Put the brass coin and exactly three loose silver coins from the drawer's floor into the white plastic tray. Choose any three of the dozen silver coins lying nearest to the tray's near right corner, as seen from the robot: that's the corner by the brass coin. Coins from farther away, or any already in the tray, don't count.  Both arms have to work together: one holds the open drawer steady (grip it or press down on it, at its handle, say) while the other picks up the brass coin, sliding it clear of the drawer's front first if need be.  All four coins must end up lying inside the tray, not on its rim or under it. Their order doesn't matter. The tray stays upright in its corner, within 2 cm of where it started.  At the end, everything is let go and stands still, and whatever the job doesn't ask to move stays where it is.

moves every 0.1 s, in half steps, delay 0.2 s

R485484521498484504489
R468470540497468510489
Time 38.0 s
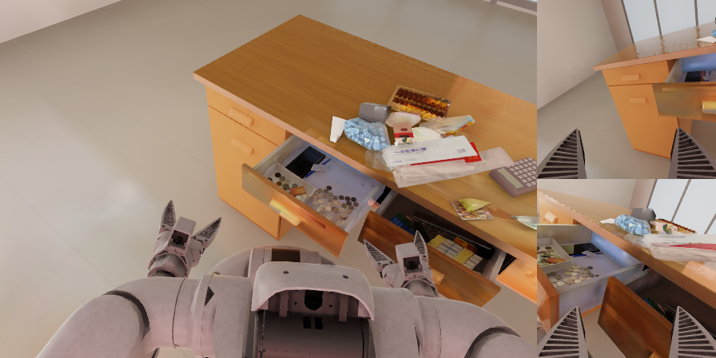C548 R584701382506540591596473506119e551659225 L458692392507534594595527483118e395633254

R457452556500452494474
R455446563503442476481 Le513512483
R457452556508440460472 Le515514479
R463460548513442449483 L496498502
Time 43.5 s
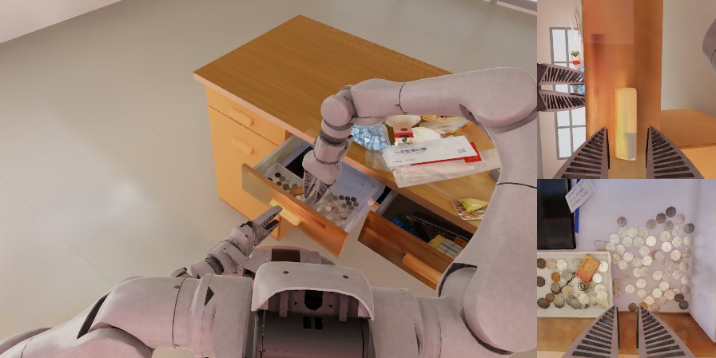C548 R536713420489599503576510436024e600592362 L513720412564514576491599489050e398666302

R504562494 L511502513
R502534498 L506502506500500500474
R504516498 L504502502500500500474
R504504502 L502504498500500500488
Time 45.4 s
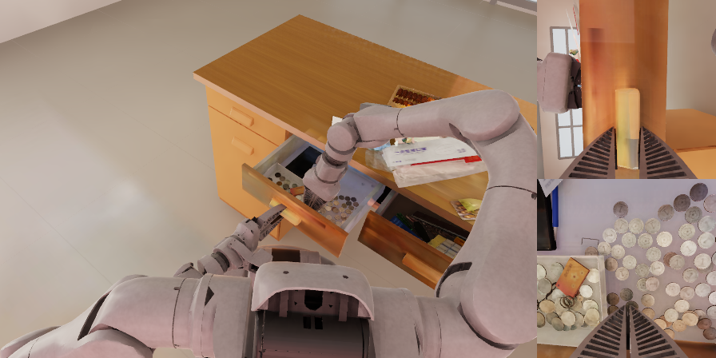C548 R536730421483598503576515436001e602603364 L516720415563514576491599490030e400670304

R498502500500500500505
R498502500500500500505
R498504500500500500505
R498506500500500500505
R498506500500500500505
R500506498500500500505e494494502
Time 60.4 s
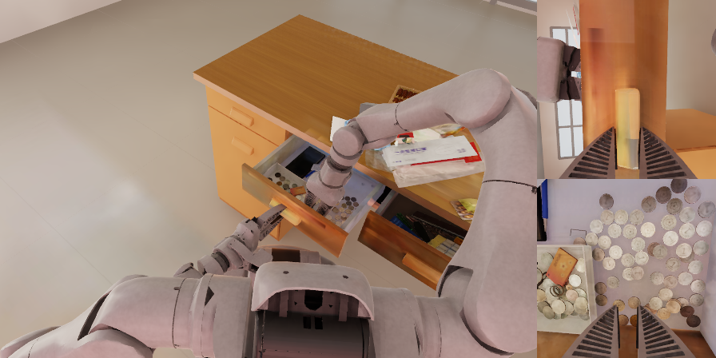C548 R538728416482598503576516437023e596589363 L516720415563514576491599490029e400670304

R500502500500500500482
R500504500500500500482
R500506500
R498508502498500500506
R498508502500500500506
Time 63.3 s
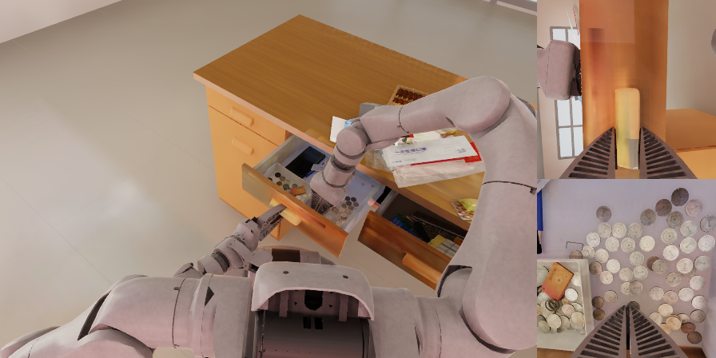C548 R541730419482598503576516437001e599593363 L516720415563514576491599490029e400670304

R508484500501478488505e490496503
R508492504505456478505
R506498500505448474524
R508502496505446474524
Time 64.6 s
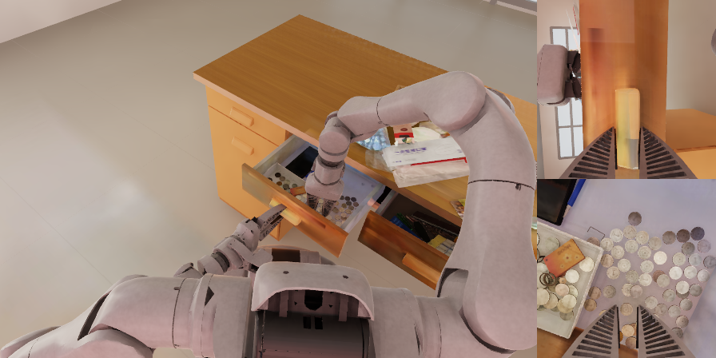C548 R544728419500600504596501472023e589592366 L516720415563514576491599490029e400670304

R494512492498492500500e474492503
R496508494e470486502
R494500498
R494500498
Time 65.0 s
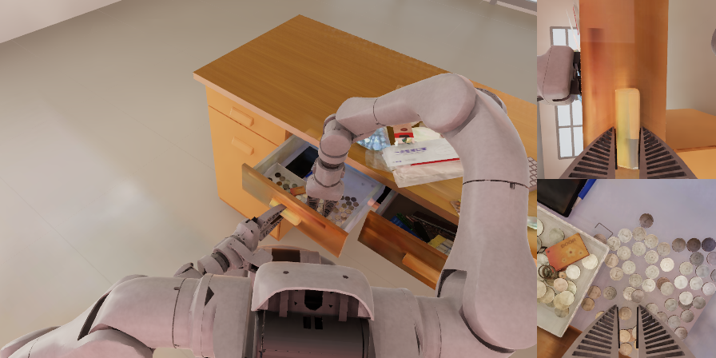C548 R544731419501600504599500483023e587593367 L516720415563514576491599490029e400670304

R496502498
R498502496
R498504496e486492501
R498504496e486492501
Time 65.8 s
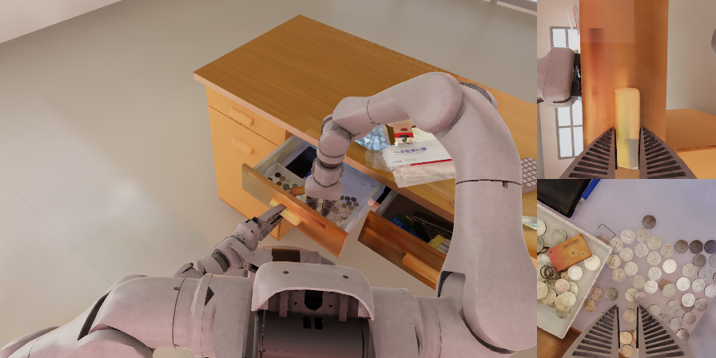C548 R544731420501600504599500484023e583591367 L516720415563514576491599490029e400670304

R498502496
R498502496
R498502494
R498502494498502502487
R498502496498502502487
R498502496498502500493
R498502494
R500502494
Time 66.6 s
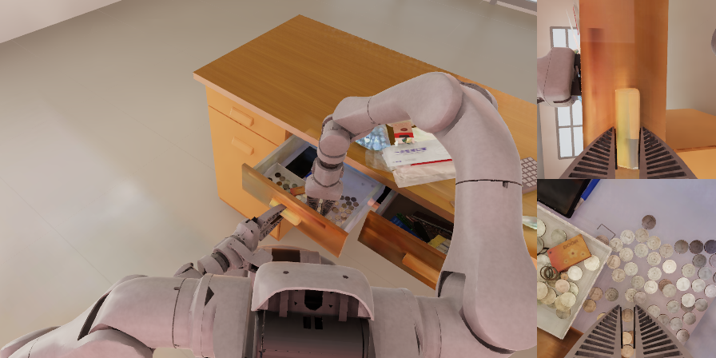C548 R543731420500600504599500483015e583591367 L516720415563514576491599490029e400670304

R500502496
R502502496500500500506
hold
hold
hold
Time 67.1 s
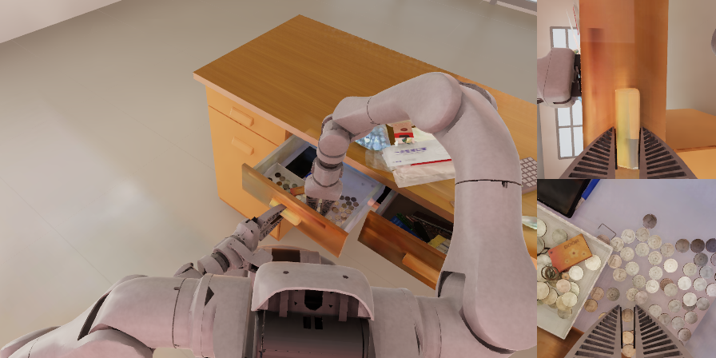C548 R543731420500600504598500482015e583591367 L516720415563514576491599490029e400670304

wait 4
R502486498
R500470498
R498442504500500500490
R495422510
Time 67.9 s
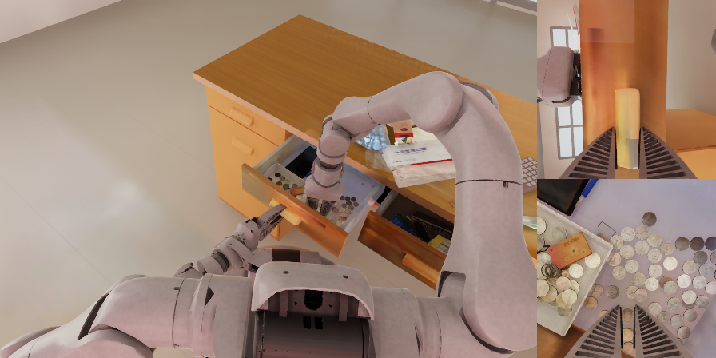C548 R543730419500600503598500483015e583590367 L516720415563514576491599490029e400670304

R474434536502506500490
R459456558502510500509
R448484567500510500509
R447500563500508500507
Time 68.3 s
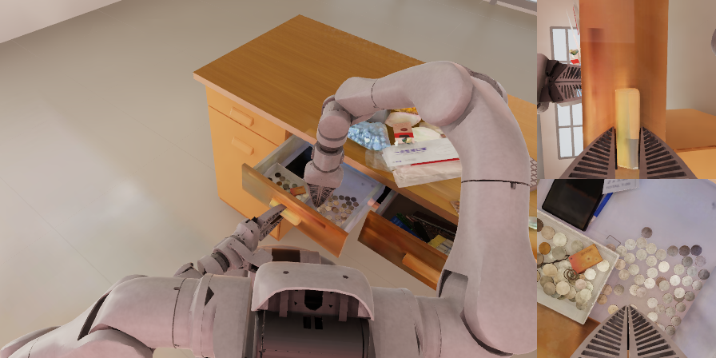C548 R541718423501600503598500480001e583587365 L516720415563514576491599490029e400670304

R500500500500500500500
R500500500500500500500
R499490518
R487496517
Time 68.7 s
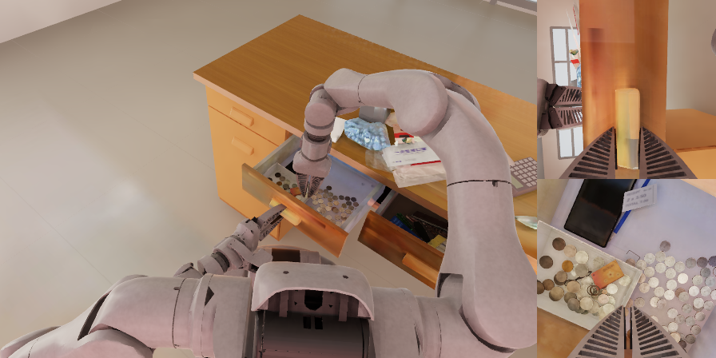C548 R535717429501600503597500476006e578594369 L516720415563514576491599490029e400670304

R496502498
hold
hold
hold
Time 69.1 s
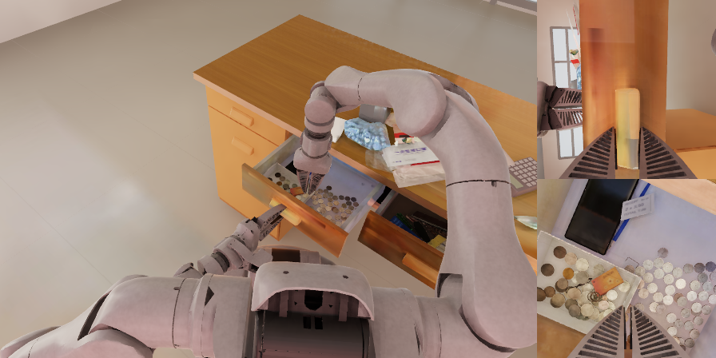C548 R535716432501600504597500475006e578594369 L516720415563514576491599490029e400670304

R496496500500500500517
R498494500500500500517
R509498485500498500510
R518504471500496500500
R536508460502494500500
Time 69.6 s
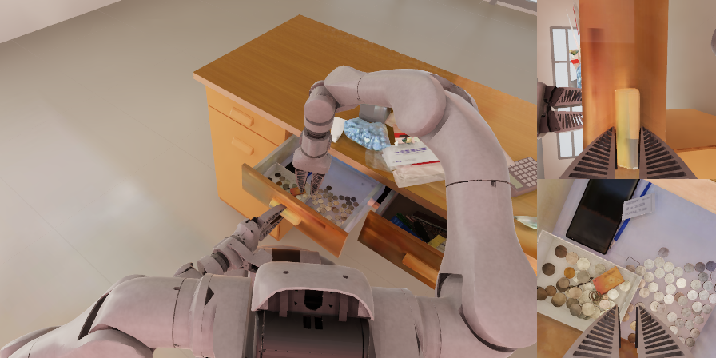C548 R534716430501600503597500476022e578593368 L516720415563514576491599490029e400670304

R543510451502492500500
R540526460502492500500
R530544472502494500500
R517548489
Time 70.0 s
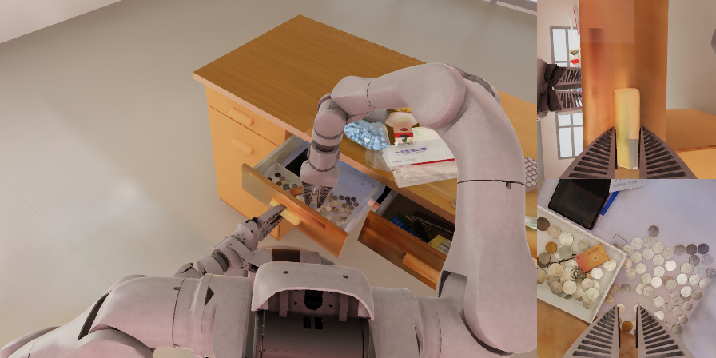C548 R540720420500600502598500481022e582587366 L516720415563514576491599490029e400670304

R508542498
R504526504
R504510506
R506502508
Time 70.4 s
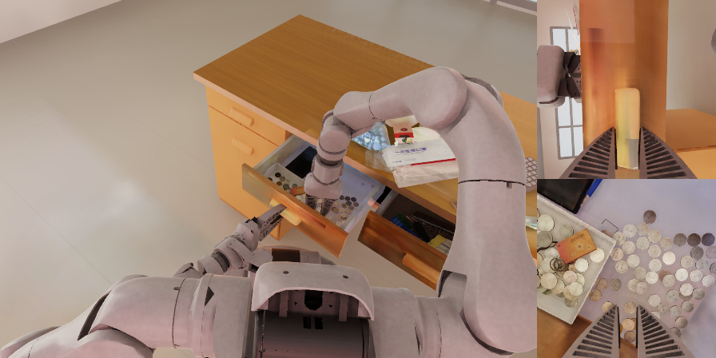C548 R542727417500600502598501483022e583588366 L516720415563514576491599490029e400670304

R506502508
R506502508
R502500504
hold
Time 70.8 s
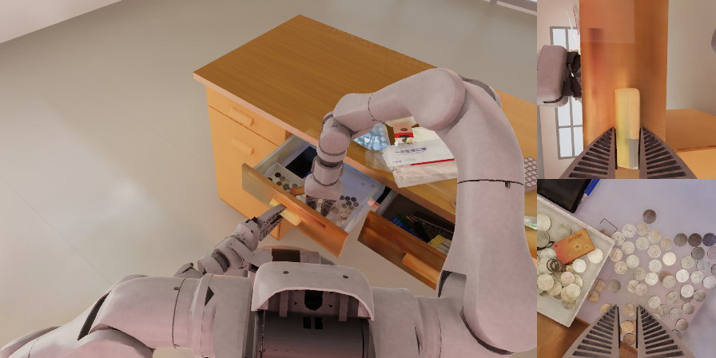C548 R543728418500600502598500483022e583589366 L516720415563514576491599490029e400670304

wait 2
R502504500
R504508498
R504510496
R502510496
R500508498
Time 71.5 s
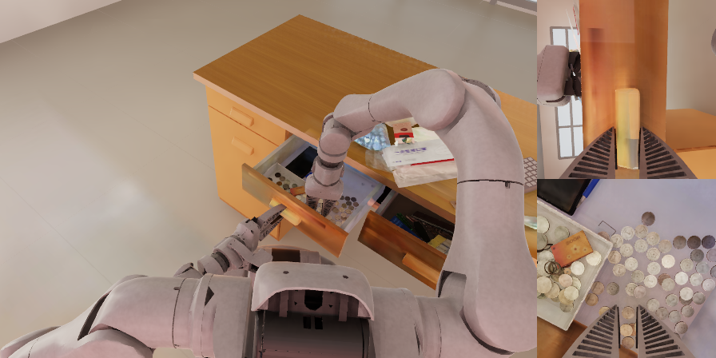C548 R543729418500600503598500483022e583589366 L516720415563514576491599490029e400670304

R500506498
R500506500
R500504500
R500504500e490496501
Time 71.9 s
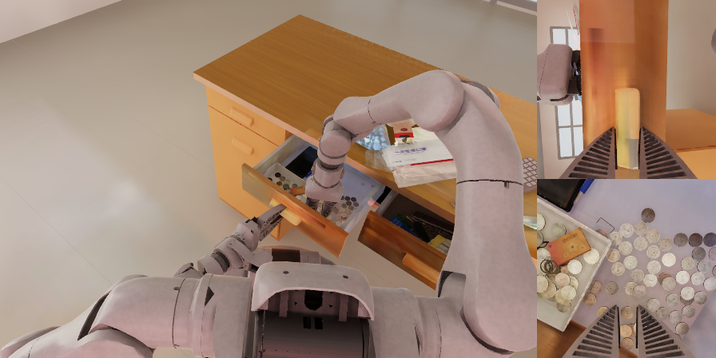C548 R543730418500600503598500483022e583589366 L516720415563514576491599490029e400670304

R500504500e490496501
R500500500
R500500500
R502492496
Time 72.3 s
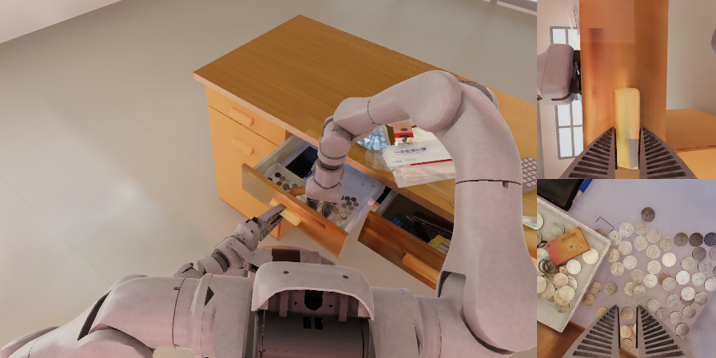C548 R543731418500600503599500483022e583589366 L516720415563514576491599490029e400670304

R502482492
R500474494
R498480500e508490496
R496482500
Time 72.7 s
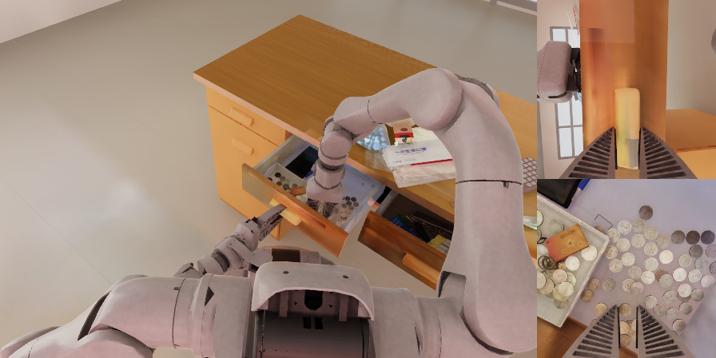C548 R544729417500600503599500483022e582588366 L516720415563514576491599490029e400670304

R496482498
R498480498
R496482496
R494486496
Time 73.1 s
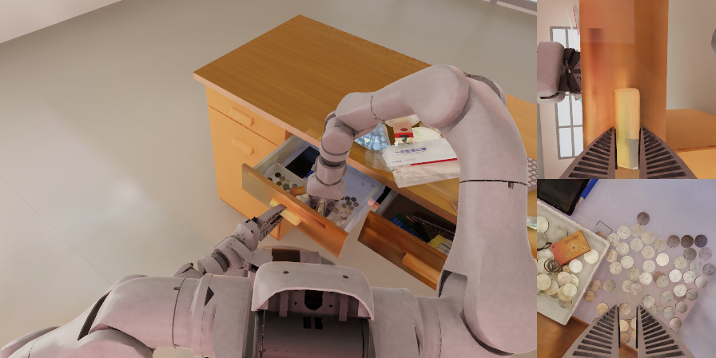C548 R544726417501600504598500483022e583586365 L516720415563514576491599490029e400670304

R494492496
R496494496
R496494496
R494496496
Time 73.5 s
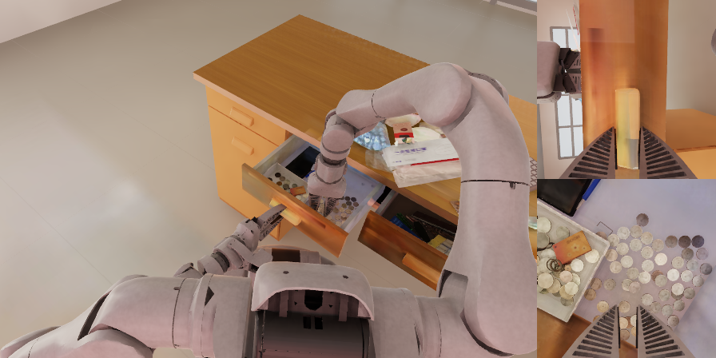C548 R544725417501600503599500483022e584585365 L516720415563514576491599490029e400670304

R496498496
hold
hold
hold
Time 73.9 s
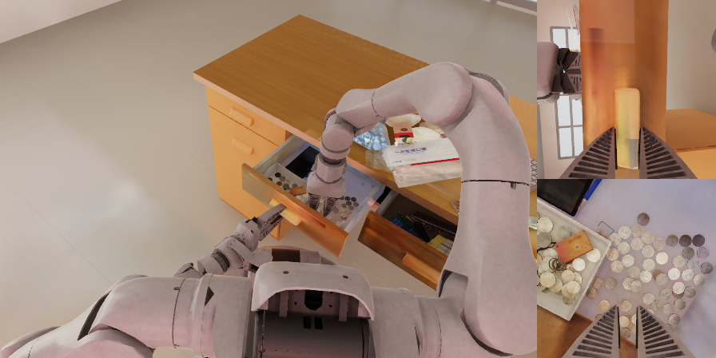C548 R544725417500600503598500483022e584585365 L516720415563514576491599490029e400670304

R498504500
R498510502
R496518504500500502500
R496524504
R498522506
R500518508502500502500
R500512506
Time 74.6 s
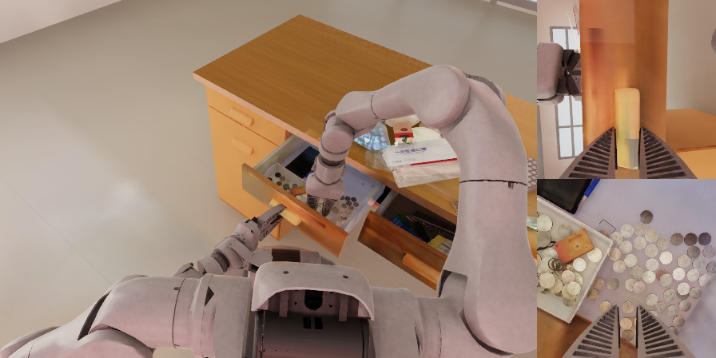C548 R543727417499600502598501482022e584587365 L516720415563514576491599490029e400670304

R504506504
R504506502
R504506504
R504504502
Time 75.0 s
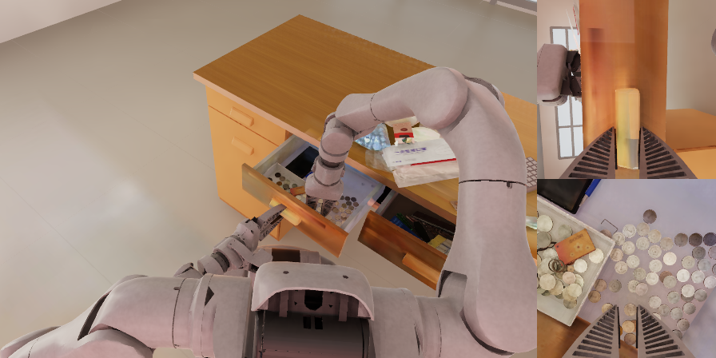C548 R542728418498600503598502482022e584588366 L516720415563514576491599490029e400670304

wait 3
R502502502
R502504502
R502508502
R500508502
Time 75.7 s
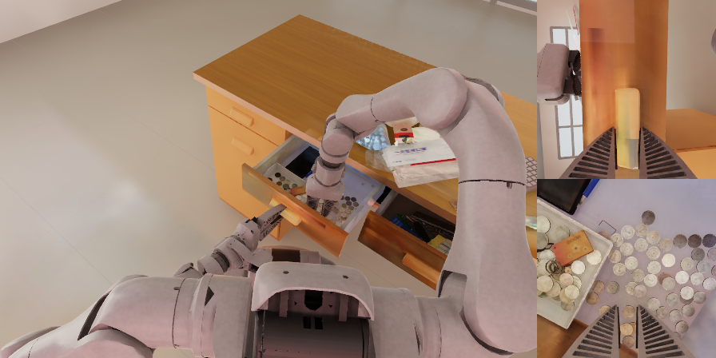C548 R543729418498600503598502483022e584588366 L516720415563514576491599490029e400670304

R500506502
R500504502
R500504502
R500504502
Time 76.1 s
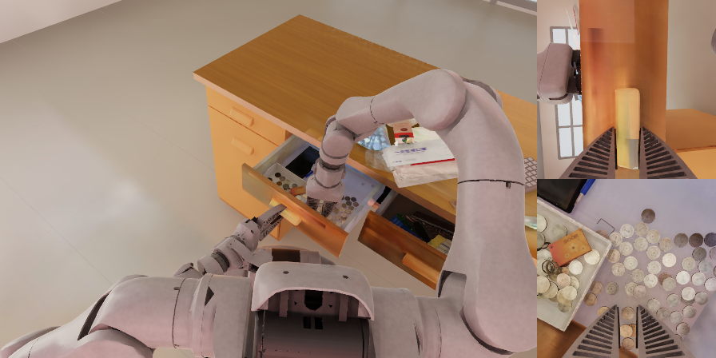C548 R543730418498600503598502482022e584589366 L516720415563514576491599490029e400670304

R500504502
hold
hold
hold
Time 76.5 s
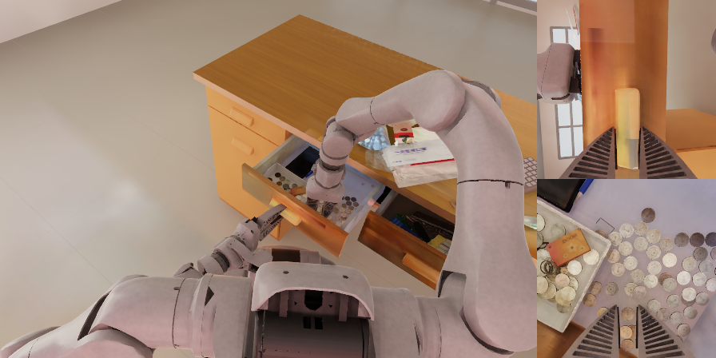C548 R543731418498600503598502482022e584589366 L516720415563514576491599490029e400670304

hold
hold
R500502502500498500488
R500502502500498500488
R496500502500500500493
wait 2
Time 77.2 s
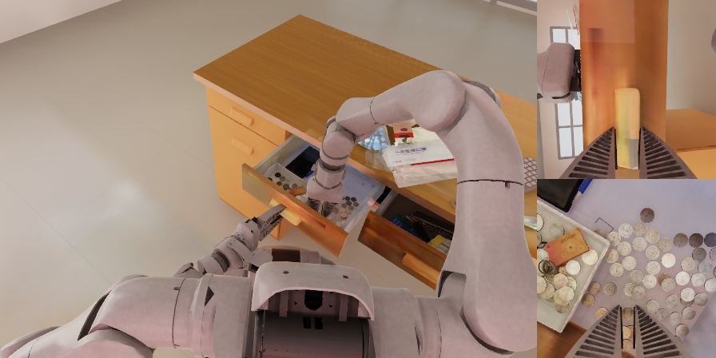C548 R544731418499600503599502483015e584589366 L516720415563514576491599490029e400670304

hold
R498500502500500500506
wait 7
R496484502
R496468502
R494440504500502500490
R490420505
R472436532500504502504
R455458555502508502500
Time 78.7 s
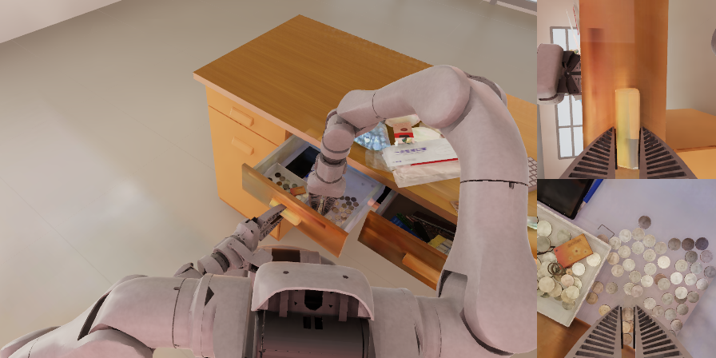C548 R544724418499600503598501482015e584587365 L516720415563514576491599490029e400670304

R445486561500510500500
R443500559498510500490
R449526549498508502490
R458548536498508502504
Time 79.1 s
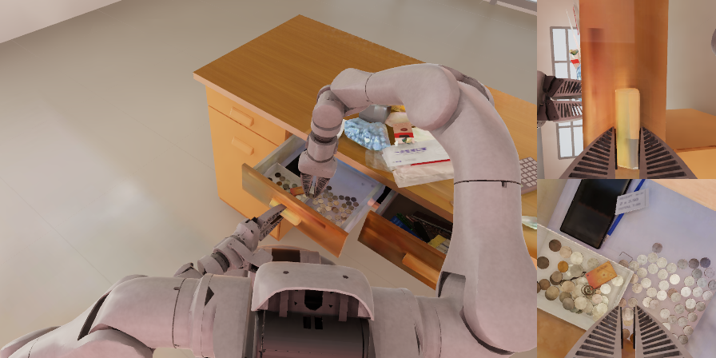C548 R536716430499600505597502476015e580591367 L516720415563514576491599490029e400670304

R473550514496506500500
R484542497496504500500
R489522491498502502490
R492506494
